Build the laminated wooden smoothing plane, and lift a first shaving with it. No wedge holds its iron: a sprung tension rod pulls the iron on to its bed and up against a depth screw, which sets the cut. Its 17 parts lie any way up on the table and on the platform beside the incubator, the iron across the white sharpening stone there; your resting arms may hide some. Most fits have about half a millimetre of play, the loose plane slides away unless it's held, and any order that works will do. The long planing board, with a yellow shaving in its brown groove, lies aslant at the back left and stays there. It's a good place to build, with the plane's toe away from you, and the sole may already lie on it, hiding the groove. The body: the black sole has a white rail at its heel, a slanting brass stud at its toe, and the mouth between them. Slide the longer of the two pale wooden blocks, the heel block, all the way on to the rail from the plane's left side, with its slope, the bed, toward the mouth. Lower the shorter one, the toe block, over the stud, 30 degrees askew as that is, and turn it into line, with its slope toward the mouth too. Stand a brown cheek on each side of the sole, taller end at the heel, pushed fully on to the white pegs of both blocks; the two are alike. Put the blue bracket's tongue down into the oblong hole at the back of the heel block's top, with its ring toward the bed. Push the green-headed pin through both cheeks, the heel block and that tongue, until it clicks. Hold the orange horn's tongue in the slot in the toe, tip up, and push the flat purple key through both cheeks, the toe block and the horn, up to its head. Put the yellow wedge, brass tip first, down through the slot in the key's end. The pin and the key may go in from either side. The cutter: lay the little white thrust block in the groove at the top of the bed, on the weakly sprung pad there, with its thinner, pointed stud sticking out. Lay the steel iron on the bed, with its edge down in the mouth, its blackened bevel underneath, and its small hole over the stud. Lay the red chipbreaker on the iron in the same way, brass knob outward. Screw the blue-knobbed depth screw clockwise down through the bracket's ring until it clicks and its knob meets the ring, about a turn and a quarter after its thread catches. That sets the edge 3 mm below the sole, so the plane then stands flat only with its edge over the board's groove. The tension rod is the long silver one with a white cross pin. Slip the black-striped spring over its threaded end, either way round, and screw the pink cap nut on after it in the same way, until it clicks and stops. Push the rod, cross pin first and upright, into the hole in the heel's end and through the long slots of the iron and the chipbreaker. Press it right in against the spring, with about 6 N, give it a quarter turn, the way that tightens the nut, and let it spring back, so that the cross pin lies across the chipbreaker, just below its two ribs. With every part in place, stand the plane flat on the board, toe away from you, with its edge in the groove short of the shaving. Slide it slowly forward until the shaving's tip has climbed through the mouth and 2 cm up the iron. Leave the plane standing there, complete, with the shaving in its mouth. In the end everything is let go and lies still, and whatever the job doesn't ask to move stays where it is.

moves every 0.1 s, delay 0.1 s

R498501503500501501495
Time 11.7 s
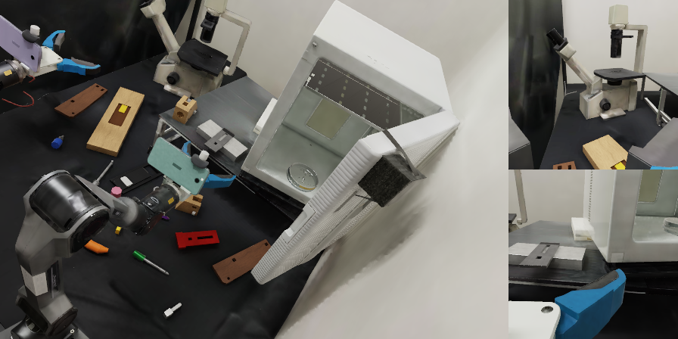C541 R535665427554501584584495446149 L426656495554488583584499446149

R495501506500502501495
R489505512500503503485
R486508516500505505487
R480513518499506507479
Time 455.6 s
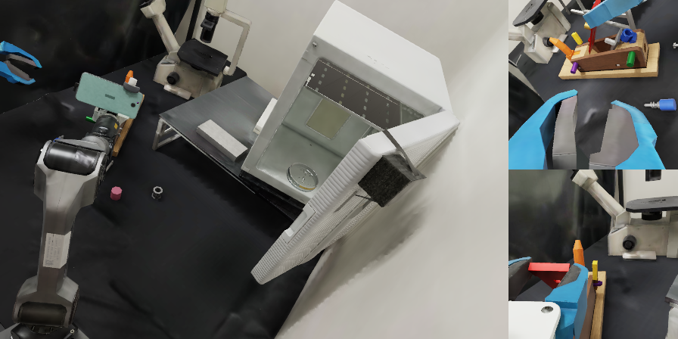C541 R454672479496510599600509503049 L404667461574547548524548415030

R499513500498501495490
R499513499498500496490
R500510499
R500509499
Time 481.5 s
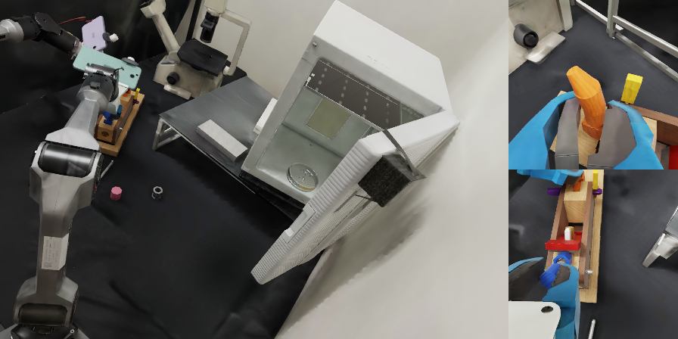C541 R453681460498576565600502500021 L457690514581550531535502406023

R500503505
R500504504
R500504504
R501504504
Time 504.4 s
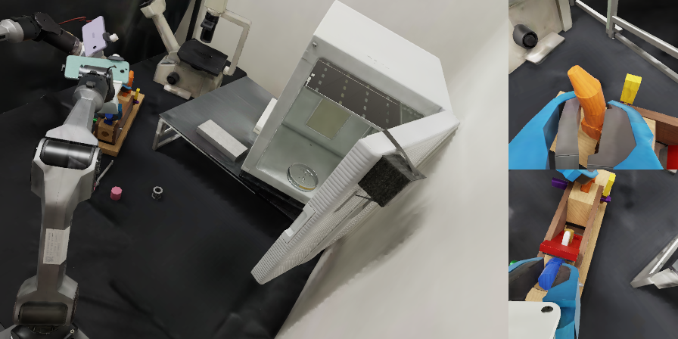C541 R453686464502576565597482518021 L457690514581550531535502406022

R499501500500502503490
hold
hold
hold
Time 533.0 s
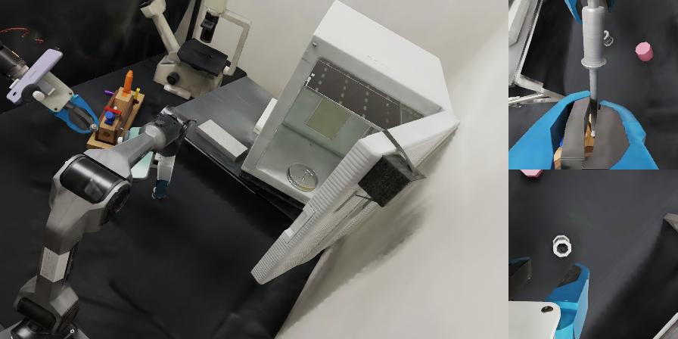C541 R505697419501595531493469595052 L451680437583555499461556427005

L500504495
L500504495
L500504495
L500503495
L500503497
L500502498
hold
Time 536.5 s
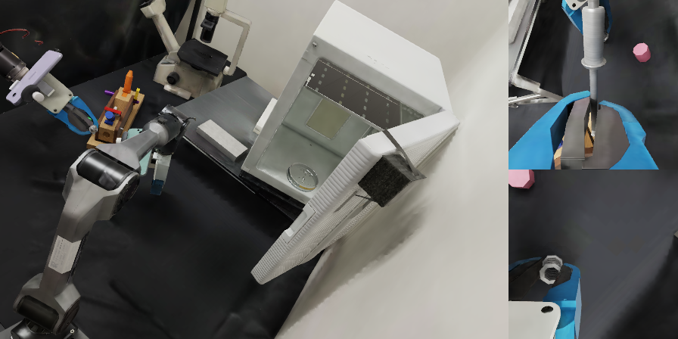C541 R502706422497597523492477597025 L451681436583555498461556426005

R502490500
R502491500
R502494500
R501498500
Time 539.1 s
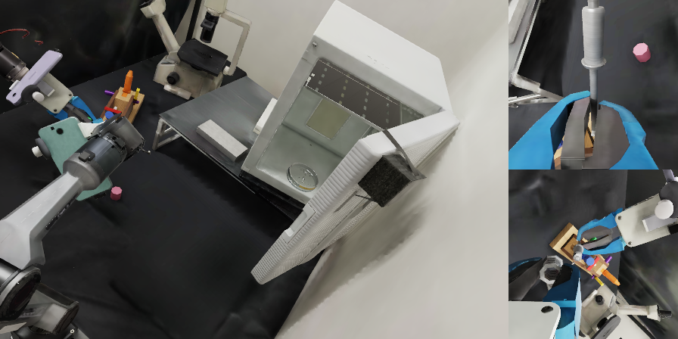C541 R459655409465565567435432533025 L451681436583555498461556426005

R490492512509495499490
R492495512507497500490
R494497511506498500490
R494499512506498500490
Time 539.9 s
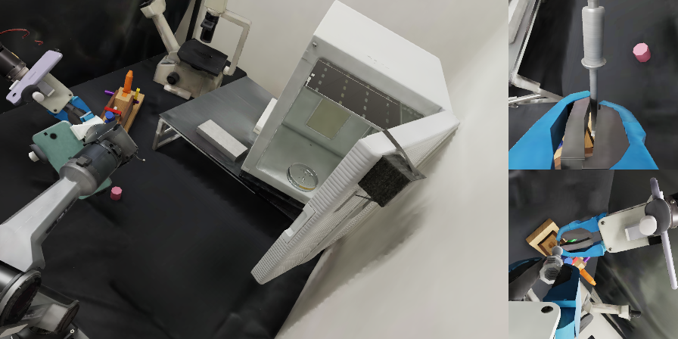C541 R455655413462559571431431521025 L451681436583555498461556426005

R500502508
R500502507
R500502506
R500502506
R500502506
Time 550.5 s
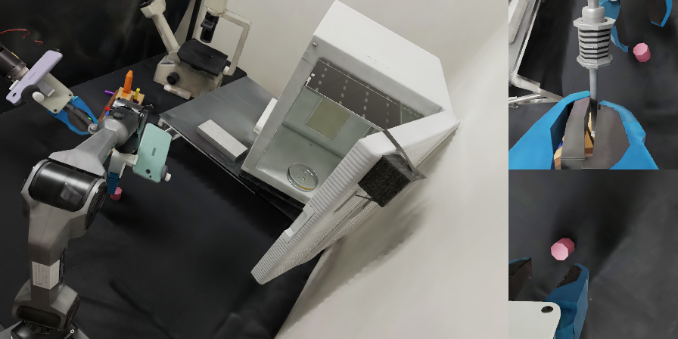C541 R472701410500599515503515401050 L451681436583555498461555426005

R505532509
R505530509
R506525509
R506518509
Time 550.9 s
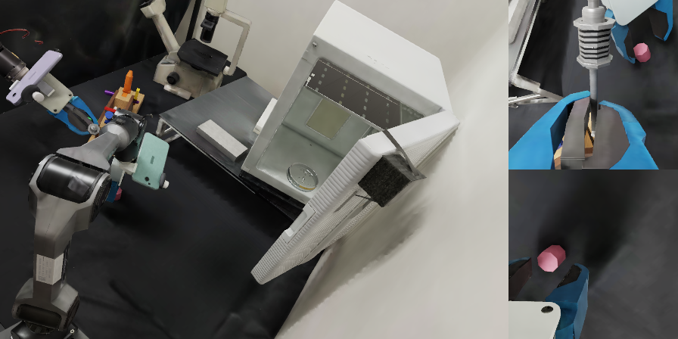C541 R473710411499599512504512401050 L451681436583555498461555426005

R506514509
R505509507
R504505506
R503502505501502500460
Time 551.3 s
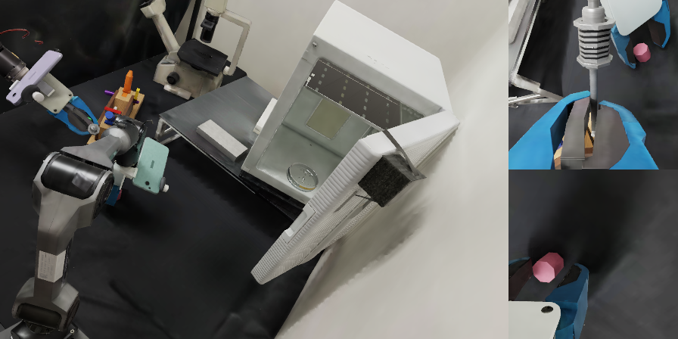C541 R473714412500599513504513401050 L451681436583555498461555426005

R503501504501502500460
R503501504501501500474
R503501504501501500484
R503500504501501500484
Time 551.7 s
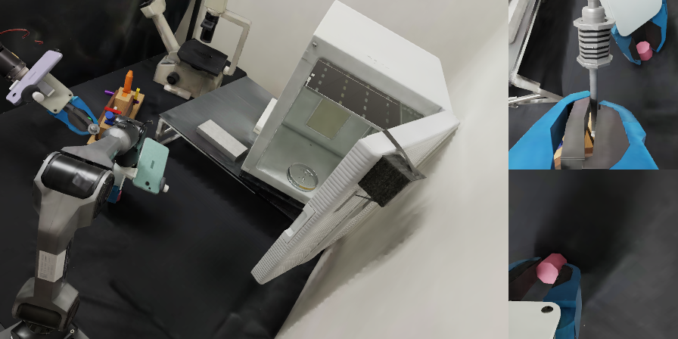C541 R474714412500599513504513401027 L451681436583555498461555426005

R502501503501501500484
R502492503
R501483502
R500475500
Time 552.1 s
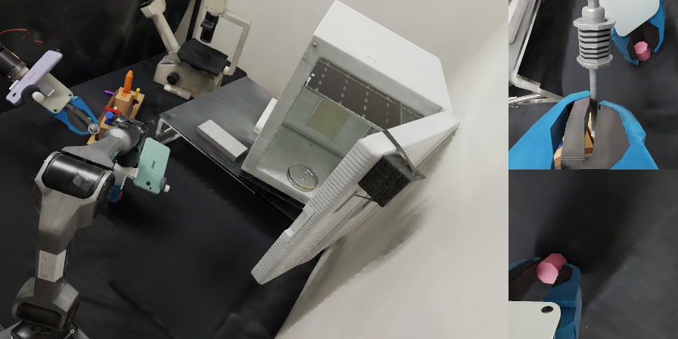C541 R474713413500599514503514401026 L451681436583555498461555426005

R499470498
R499476497
R499484497
R499491497
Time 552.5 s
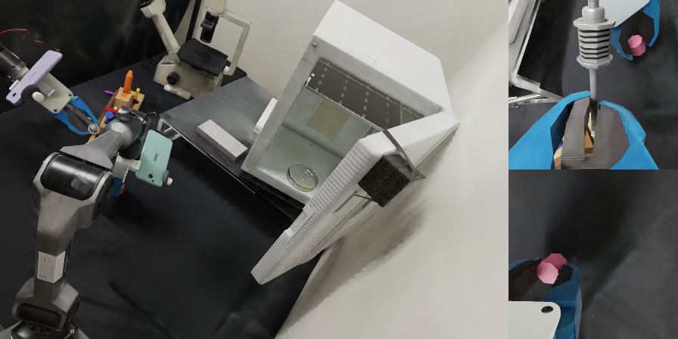C541 R474707413500599513504513401026 L451681436583555498461555426005

R499493497
R499494498
R500496500
R500498500
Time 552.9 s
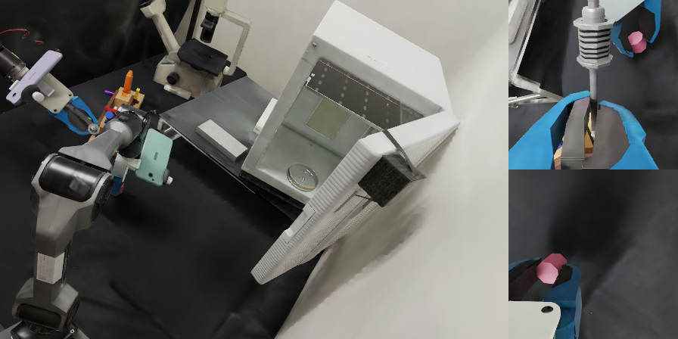C541 R474705412500599513504513401026 L451681436583555498461555426005

hold
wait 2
R498493500502500501490
R495487500504500502490
R490472499509498504490
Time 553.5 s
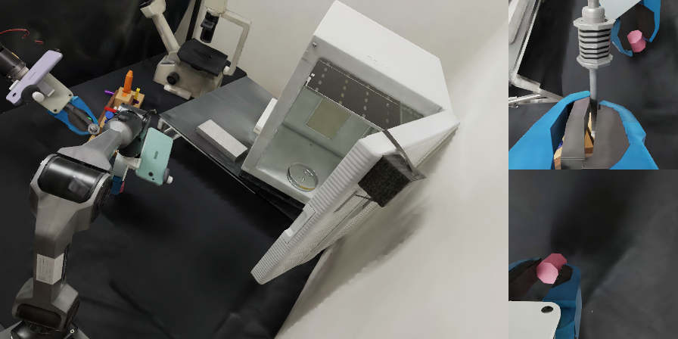C541 R474703413500599516503516401026 L451681436583555498461555426005

R484461497512498505490
R479452495516496506490
R477446494518495507490
R476445492520495507490
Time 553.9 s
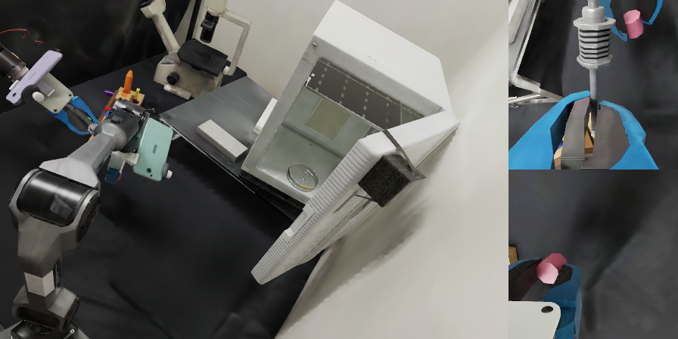C541 R470688411494595531505531405026 L451681436583555498461555426005

R476444492521495506490
R475446491521495505490
R476447491521494504490
R477453497521494504490
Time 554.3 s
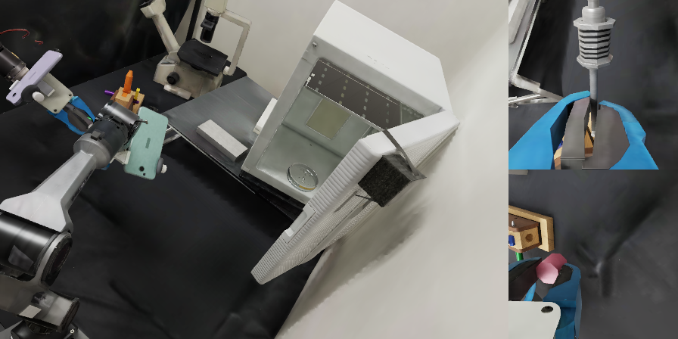C541 R462669407487585551508553415026 L451681436583555498461555426005

R478458503521495504490
R482468515520496503490
R486476523518497503490
R490486524514499502490
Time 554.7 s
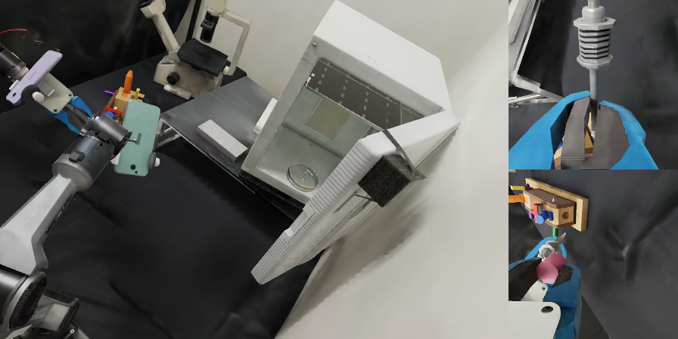C541 R457657409482572567510569429026 L451681436583555498461555426005

R493494520509499502490
R494498515506500501490
R494499513505500501490
R495503512503500501490
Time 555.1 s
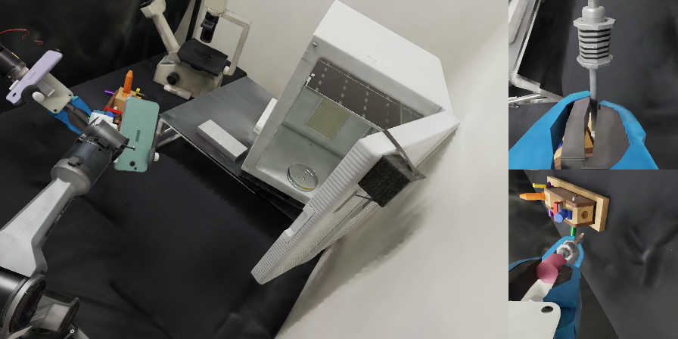C541 R455656413481566572511575434026 L451681436583555498461555426005

R497505511
R497505509
R497505507
R497504506
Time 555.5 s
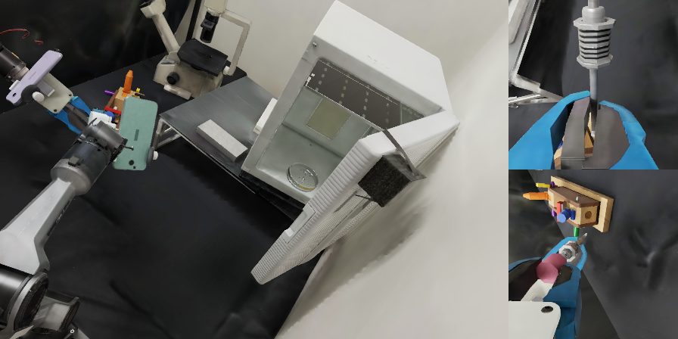C541 R455656415481565573511576435026 L451681436583555498461555426005

R498503505
R498503505
R498503505
R498502504
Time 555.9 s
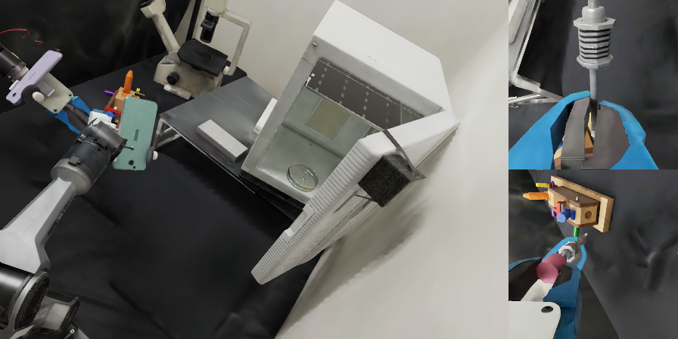C541 R455657415481565573510576435026 L451681436583555498461555426005

R498501503
R499500502
hold
hold
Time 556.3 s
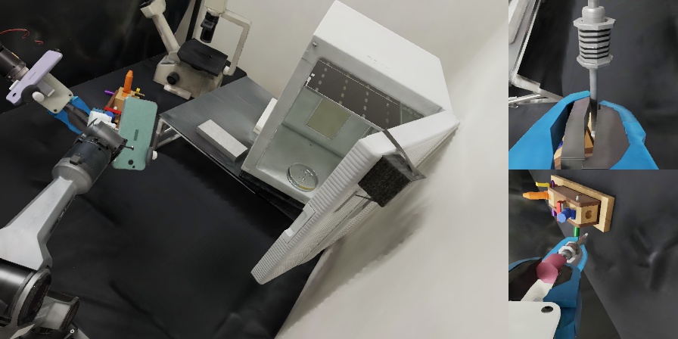C541 R454657416481565574510576436026 L451681436583555498461555426005

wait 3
R500501500
R499502501500499501490
R499503502
R498503502
R501503502
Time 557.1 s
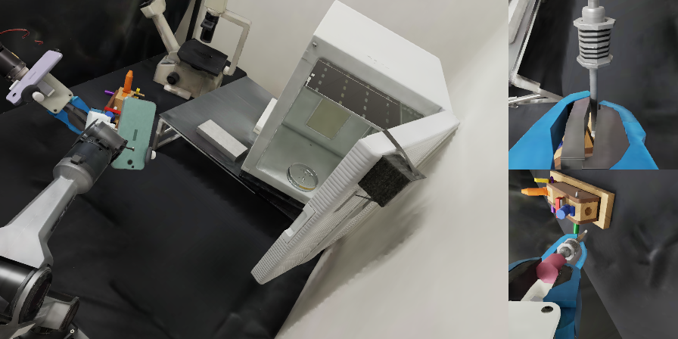C541 R453658416479565573510576436026 L451681436583555498461555426005

R502503503
R501503503
R501503503
R500503503
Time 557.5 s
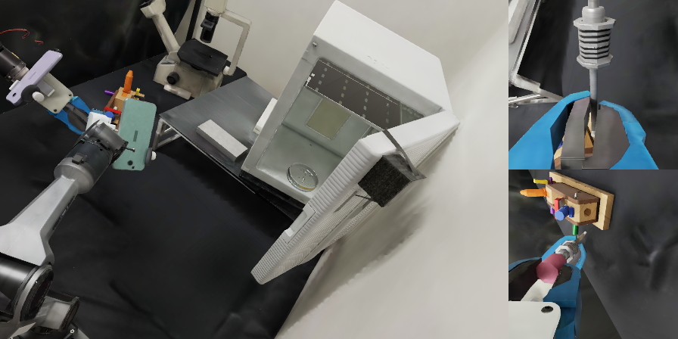C541 R453659417479565573510576436026 L451681436583555498461555426005

R500502503
R499503503
R499503503
R499503503
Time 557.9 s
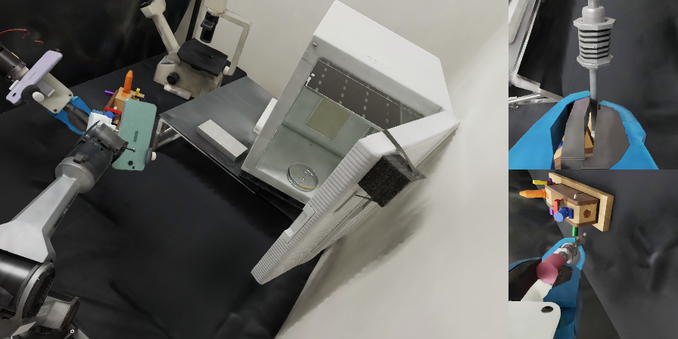C541 R453660418480565573510576436026 L451681436583555498461555426005

R499503503
R499504503
R499505503
R499506503 L501499498
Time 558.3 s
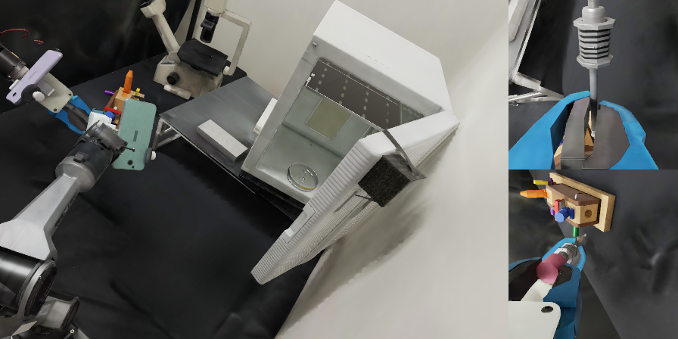C541 R453660419480564574509576436026 L450681437583555499462555426005

R499506503 L501499497
R500500500 L501498497
R500500500500500500490 L501498496
L501498496
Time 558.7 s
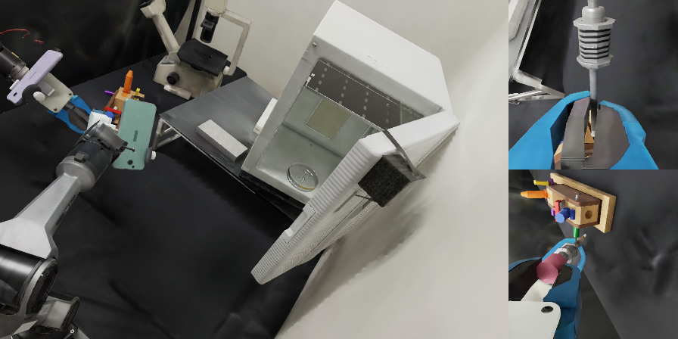C541 R453660420480564574510577436026 L450681438583556499462556426005

L501498496
L501498496
L501498496
R500500500 L501498496
R501500501 L501499496
L501499496
L501499497
R501500502
R501499502 L500499502
R501499503 L499500504
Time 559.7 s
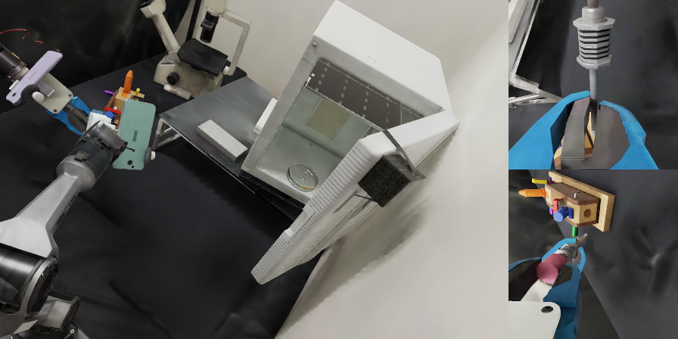C541 R453661419479564574510576436026 L451681436583555497461555426006

R501499503 L499500504
R500500504 L500500504
R500501504 L500500503
R500502504 L500500503
R500502504
R500503503
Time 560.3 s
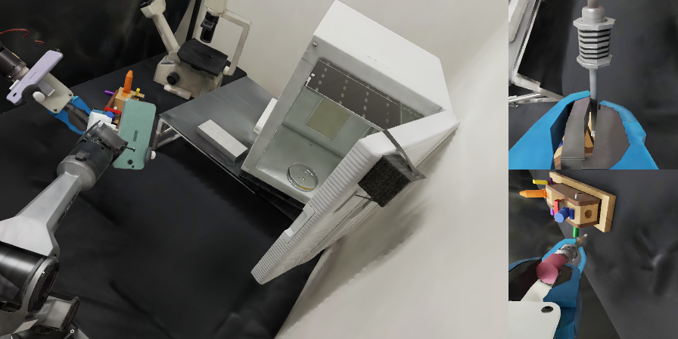C541 R453661420479564574509577436026 L451681437583555498462555426006

R500503502
R500503502
R500503502
R500503501
R500502501
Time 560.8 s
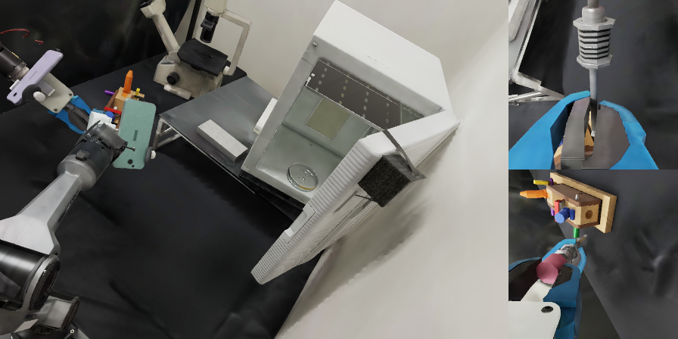C541 R453661421480564574509577437026 L450681437583556499462555426006

L500499498
L500499498
L500499498
L500499498
L501499498
L501499498
L500499498
L500500498
L501499498
L501500498
L500500498
L500500498
R500501499 L500500498
R500501498 L500500498
R500500498 L501500498
R500500498500500500518
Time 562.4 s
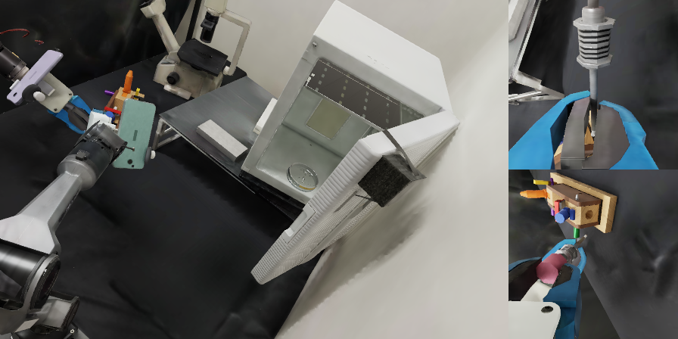C541 R453661421480564574510577437026 L450681438583556499462555426006

R500500498500500500518
R500500498500500500513
R499496498 L498500512501496500496
R499495498 L497501516501495500496
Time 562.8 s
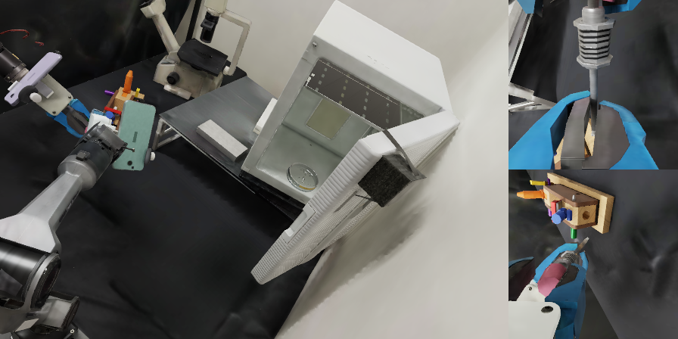C541 R453663421480565574509576436043 L451681433583555493458554427006

R499496498 L498501515501495500496
R499496499 L498501512501496500496
R500497499498499499500 L498501510501496500496
R500498499496499499500 L498501507
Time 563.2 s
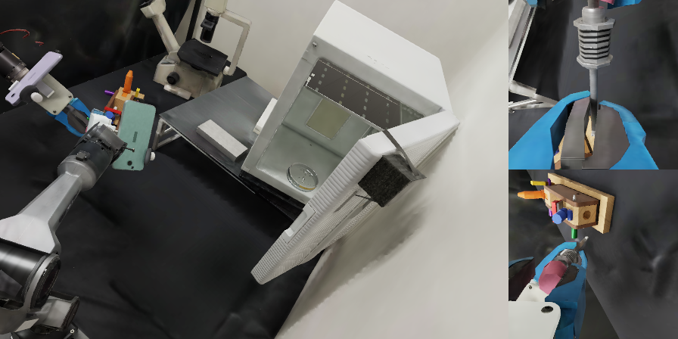C541 R453662421480564574509576436043 L451680435583555496460555427006

R501499499493498499500 L499501503
R502504500491498499500 L499502500
R501506500490498499500 L499503499
R503506500491499499500 L499503499
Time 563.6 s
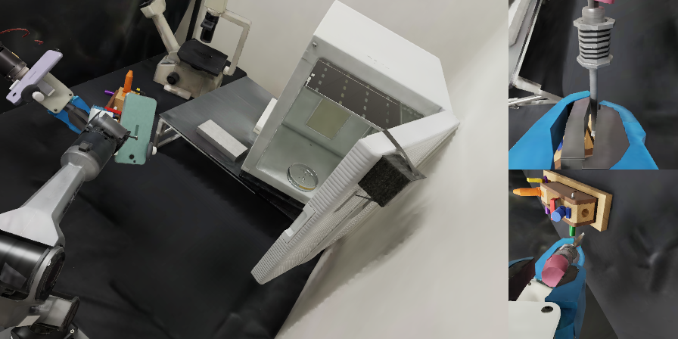C541 R453661421479570568512571431043 L451680436584555498461556427005

R503505500494500499500 L499502499
R502505500496500500500
R501504500
R501504500
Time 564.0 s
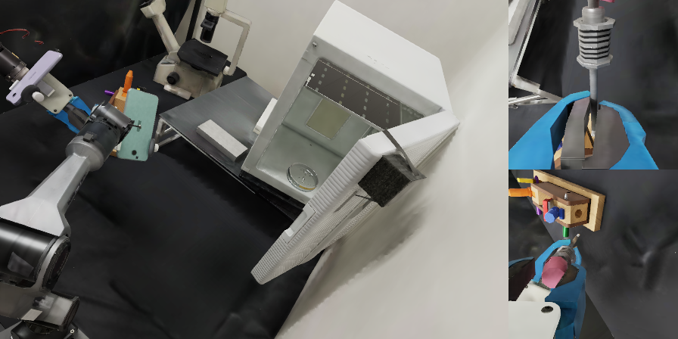C541 R453662420479573565512568428043 L451680436583555497461555426005

R501503501
R501502501
hold
hold
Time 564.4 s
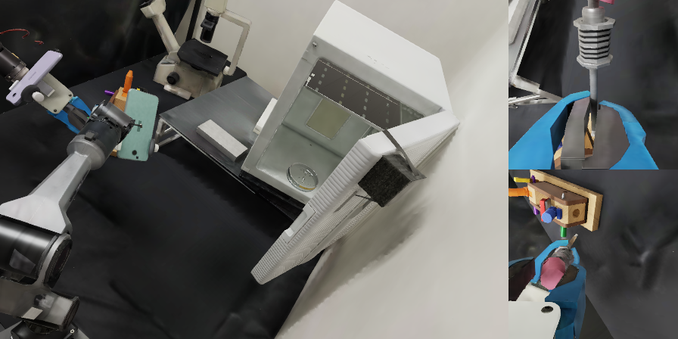C541 R453662421479574564512567427043 L451681436583555497461555426005

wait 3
R501499499
R501498498501500499500
R502496496
R502495494
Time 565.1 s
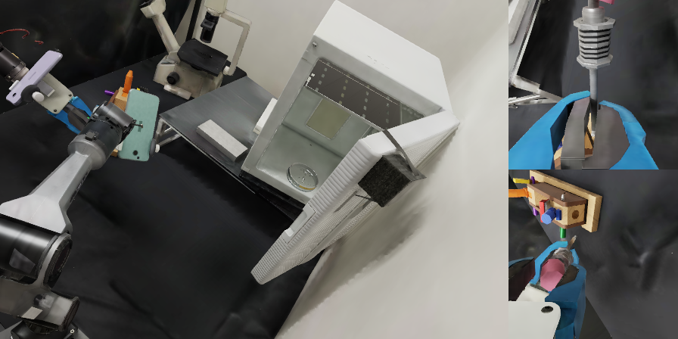C541 R454662420479574564513567427043 L451681436583555497461555426005

R502494493501501499500
R502494494
R501496495501501499490
R500498496501501500490
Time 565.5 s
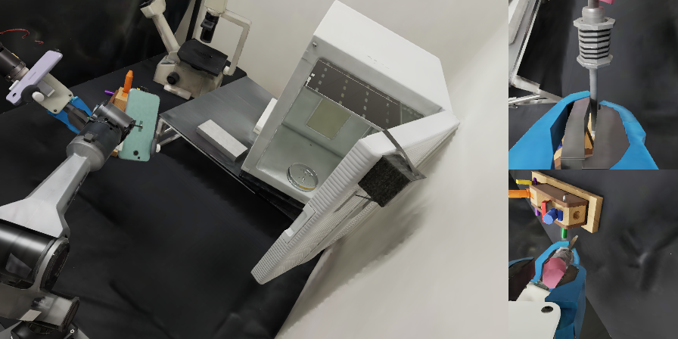C541 R455661419480573565513568428039 L451681436583555497461555426005

R500498497501501500495
R499499498
hold
hold
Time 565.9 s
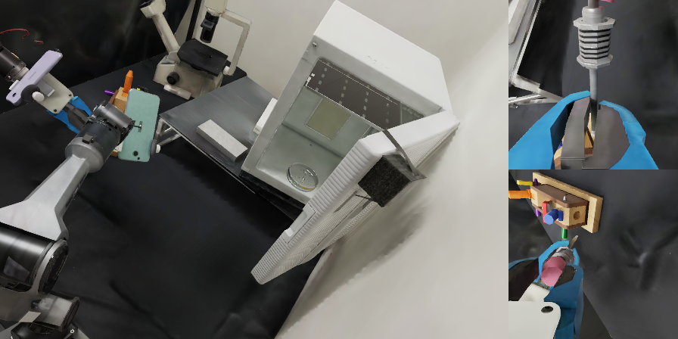C541 R455661418480573565513568428034 L451680436583555498461555426005

R500499500500500499478
R500499501501500499478
R500498501501500500485
R500498501501500500485
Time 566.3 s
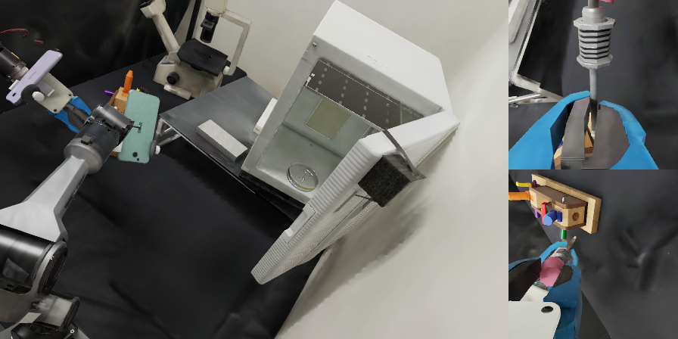C541 R455661418481573565512568427028 L451681436583555498462555426005

R500498501500500500485
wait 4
R500499501500500500514
hold
hold
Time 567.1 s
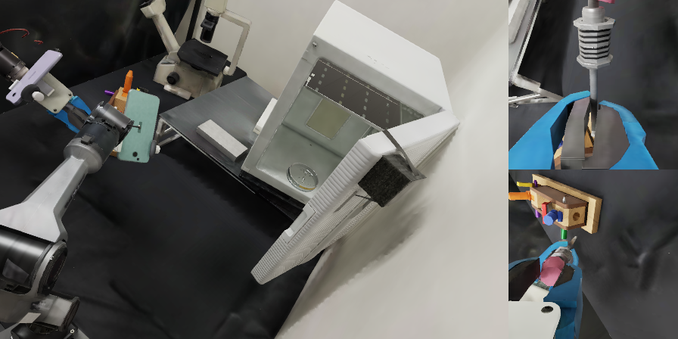C541 R455660418481573566512568428040 L451680436583555498462555426005

R500502500500500500491
R500503499500500500491
R500503500500500500495
R500502500
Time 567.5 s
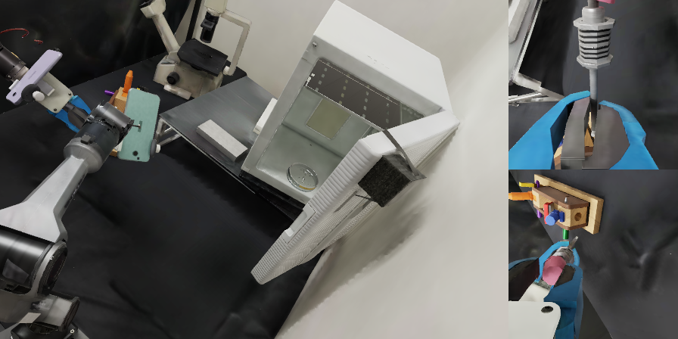C541 R455660419481573566513568428033 L450680437583555498462555426005

hold
hold
hold
R498500500
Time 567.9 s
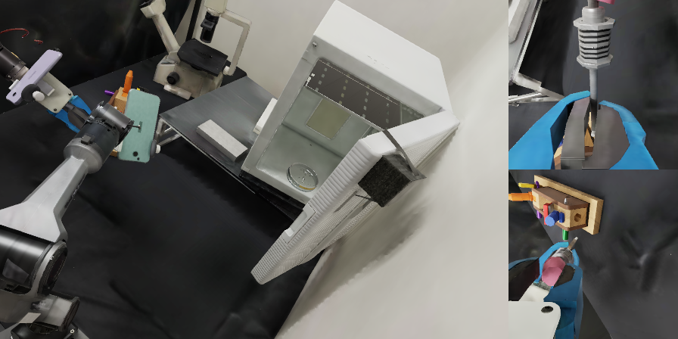C541 R455660419482573566512568428032 L450680437583555498462555426005

R498499500
R497498501
R498498501
R498497501
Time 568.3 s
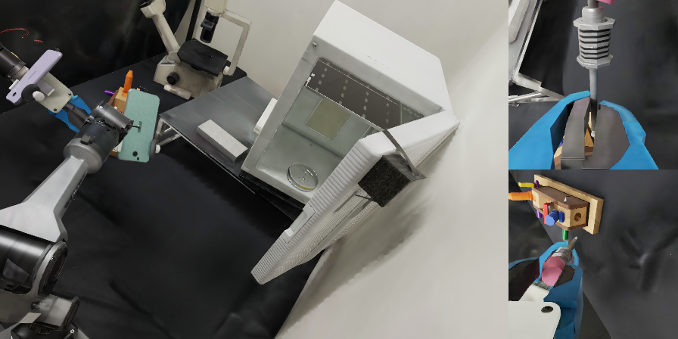C541 R455660419481573566513568428032 L450680437583555498462555426005

R498497501
R499497501
R499497502
R500497502
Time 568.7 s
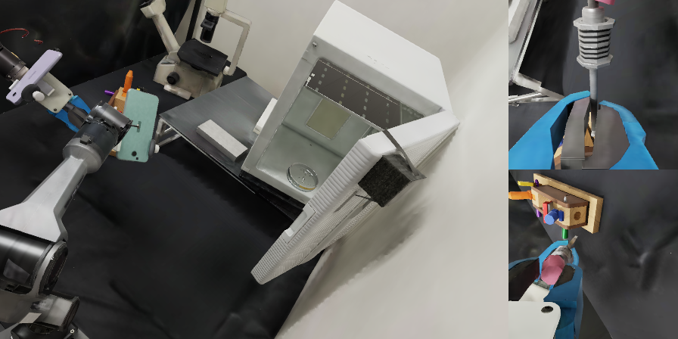C541 R454660419481573566513568428032 L450680437583555498462555426005

R500497501
R500498501
hold
hold
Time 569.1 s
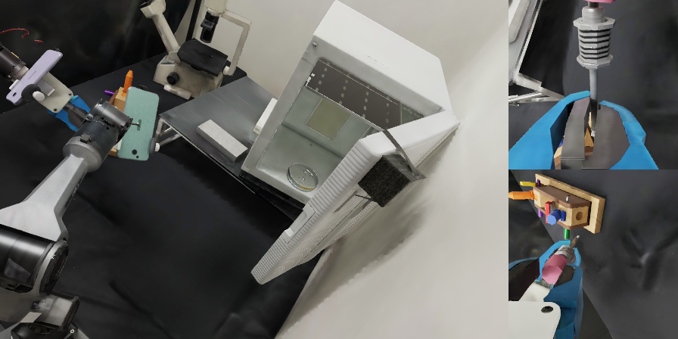C541 R454659419481573566513569428032 L451680437583555498462555426005

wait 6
R501502499
R501502499499500500495
R501502499499500500495
R500502499499500501480
R500501499500500500482
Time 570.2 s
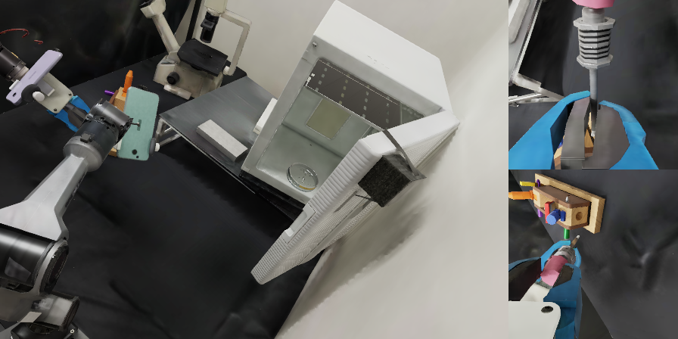C541 R454660419481573566513568428026 L451680437583555498462555426005

R500501499500500500485
R500501499500500500485
R500501499500500500485
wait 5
R500500499499500502490
R500501499499500504490
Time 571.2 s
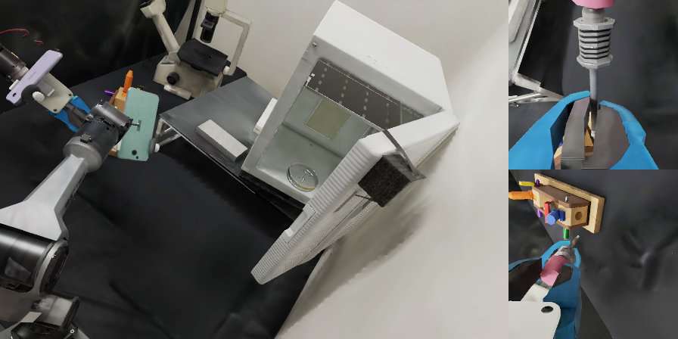C541 R454660419481573566512568428026 L450681437583555498462555426005

R500502499499500509490
R501503500499501513490
R501503500498501516490
R501503500498501517490
